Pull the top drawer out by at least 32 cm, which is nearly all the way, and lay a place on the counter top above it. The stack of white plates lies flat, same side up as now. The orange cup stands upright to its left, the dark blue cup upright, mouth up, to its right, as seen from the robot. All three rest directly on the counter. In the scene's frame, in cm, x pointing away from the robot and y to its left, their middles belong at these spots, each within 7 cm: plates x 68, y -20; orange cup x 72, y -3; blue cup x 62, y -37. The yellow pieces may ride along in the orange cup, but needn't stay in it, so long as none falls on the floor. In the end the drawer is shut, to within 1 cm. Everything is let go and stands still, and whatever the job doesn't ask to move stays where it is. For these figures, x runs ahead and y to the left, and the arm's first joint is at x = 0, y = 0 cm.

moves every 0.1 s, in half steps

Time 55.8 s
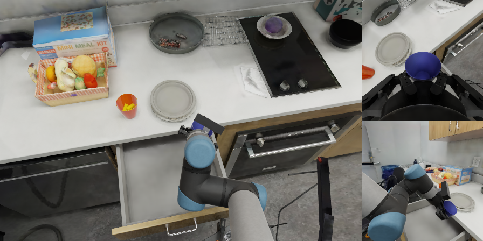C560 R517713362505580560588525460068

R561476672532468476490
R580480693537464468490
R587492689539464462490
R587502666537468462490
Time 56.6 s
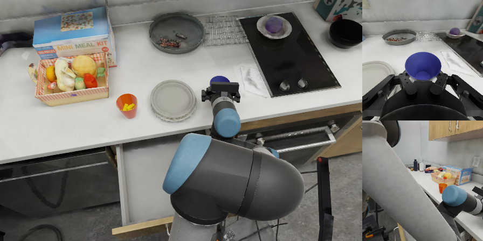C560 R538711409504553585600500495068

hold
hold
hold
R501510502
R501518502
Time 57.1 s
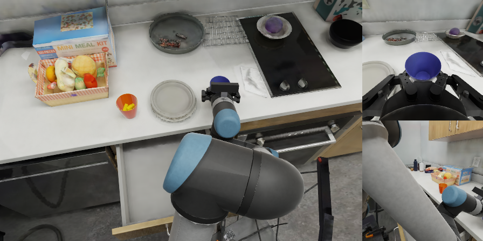C560 R538712409505553585600500495068

R501522502
R500518500
R500514500
R500514500
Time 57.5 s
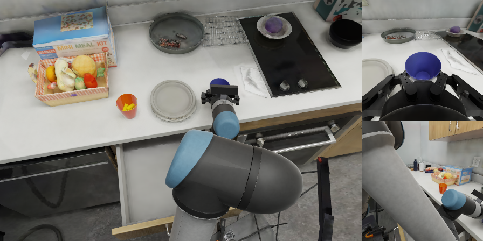C560 R538715409505553585600500495068

R500508500
hold
hold
hold
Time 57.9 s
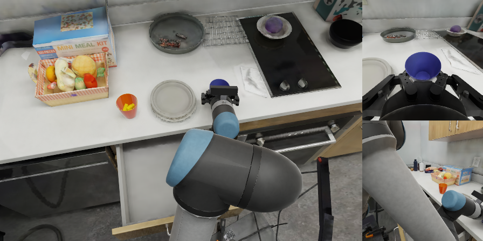C560 R538716409505553585600500495068

R500500500500500500518
R500500500500500500518
R501494489500500500518
R500486479500500500512
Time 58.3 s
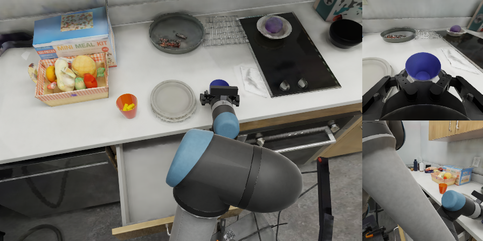C560 R538716408505553585600500495085

R500480473
R498480473
R498480471
R499482475
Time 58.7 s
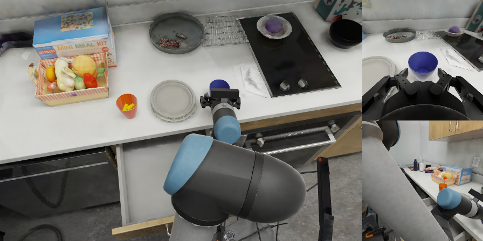C560 R538713403505553585600500495085

R500478479
R499478482
R499470488
R500468494
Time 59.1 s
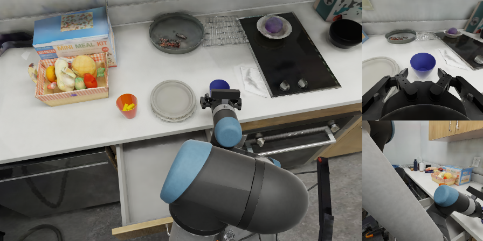C560 R538709401505553585600500495085

R501464498
R501466498
R500478500
R501488502
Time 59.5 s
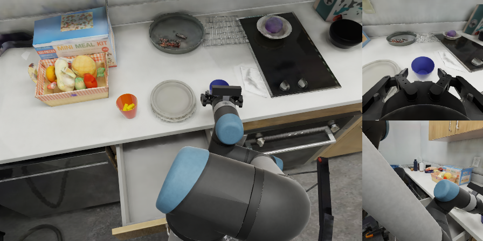C560 R538705400505553585600500495085

R501496502
R500496500
R500496500
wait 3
R497498497498500499500
R487498485494498500500
R474500468488498501500
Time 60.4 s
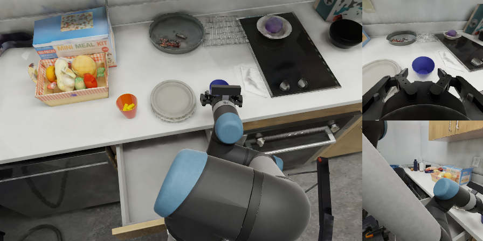C560 R537704399504555583600500495085

R458504448482496503500
R444506429476496503500
R434510409471494502500
R425516389467494501500
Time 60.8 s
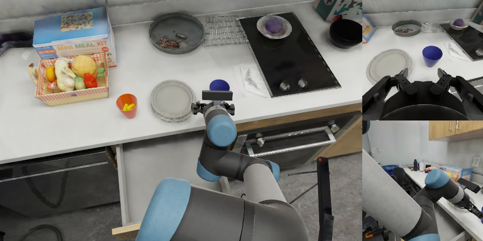C560 R527705385501568574600501498085

R421524367463494501500
R420530348461492501500
R419536330458490500500
R424544318458490498500
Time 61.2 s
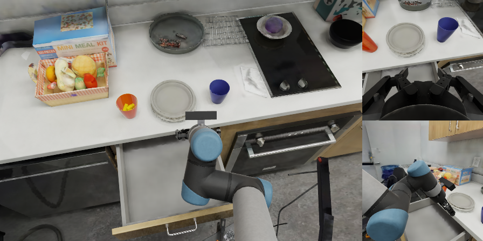C560 R513711357497584554600502502085

R429548308457490496500
R438554304457488496500
R444556304459486495500
R455558311461488495500
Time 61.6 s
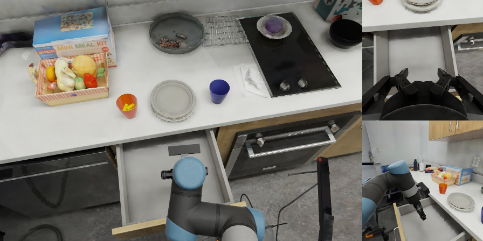C560 R501720322497595530600500510085

R464556321465488494500
R473552337467490495500
R481546358472490496500
R486540383476492497500
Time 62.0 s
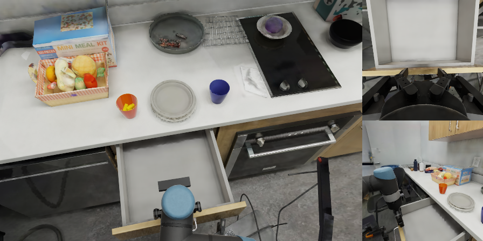C560 R497728296498599512599500515085

R491530413482492497500
R494520445489494497500
R498510473
R499506490
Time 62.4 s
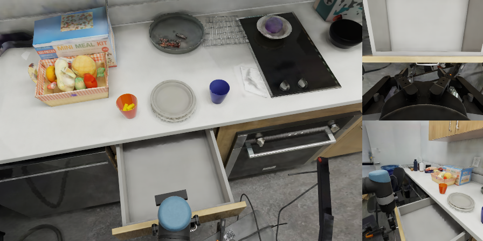C560 R496732285500600504598500519085

R499504496
R499504496
R499502498
R501502498
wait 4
R498512501
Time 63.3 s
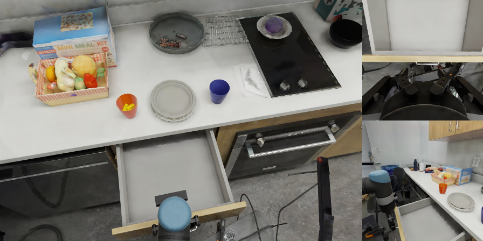C560 R496733284500600504598500519085

R499524502
R499534504
R500532506
R498526509
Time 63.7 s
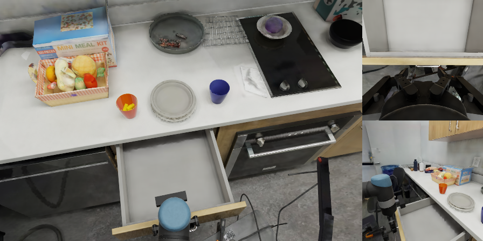C560 R496738285500600504598500519085

R498522513
R497514518
R496508522
R495502526504500501500
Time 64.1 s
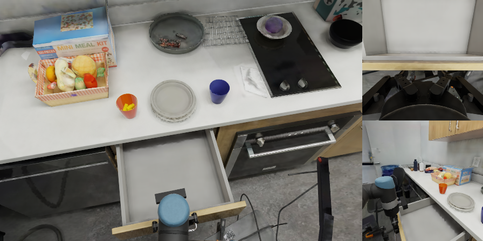C560 R495740288500600503598500519085

R495502533507500502500
R496504535509500503500
R495504533509500502500
R495502533511500501500
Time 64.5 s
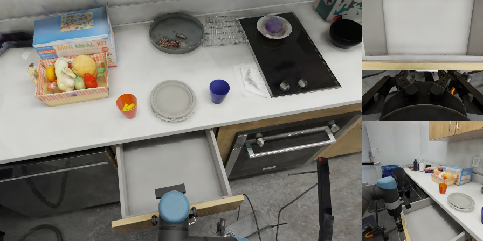C560 R494741294498600509598500519085

R495502533511500501500
R496502537509500503500
R496504535509500503500
R496504537511500501500
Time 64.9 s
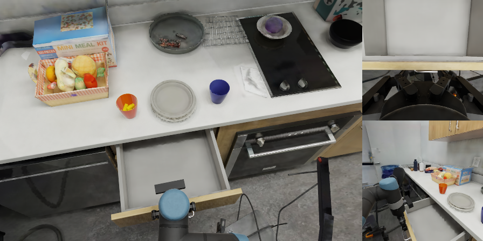C560 R494742299497599514598500519085

R496502537511502501500
R496502537511500501500
R497502532509500503500
R498502534509500503500
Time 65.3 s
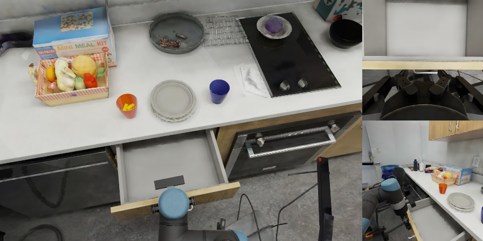C560 R493743306496598521598500519085

R496504535509500503500
R496504537511500501500
R496504537511500501500
R496502537511500501500
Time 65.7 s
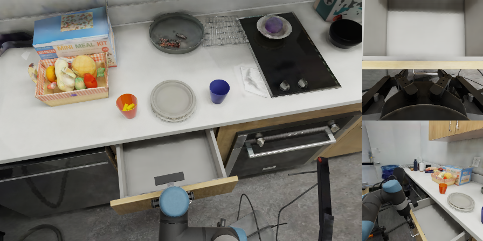C560 R492744311495596526598500519085

R494502537511500503500
R494502537511500503500
R496500535509500503500
R498500534509500502500
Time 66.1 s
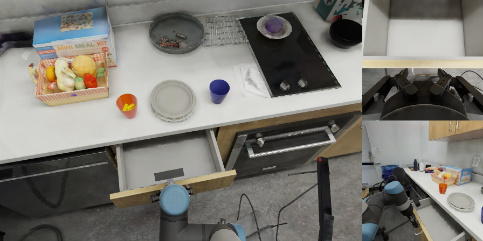C560 R492744316494595532598500519085

R498500536509500502500
R497502538511500501500
R497502538511500501500
R496502537511500503500
